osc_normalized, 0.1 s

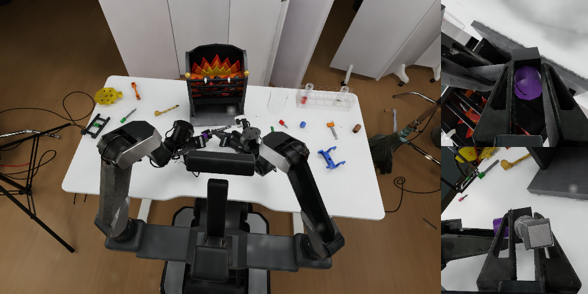R 383 41 74, 54 82 -19, 58 -52 -63, 17. L 353 88 52, 63 -48 -61, 10 83 -55, 25. Camera -163 -15 902, 50 3 -87, 8 -100 1

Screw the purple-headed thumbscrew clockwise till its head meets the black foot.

[-0.003, 0.000, -0.004, 0.000, 0.000, 0.000, 1.00, 0.001, 0.003, 0.002, 0.000, 0.001, 0.004, 0.14]
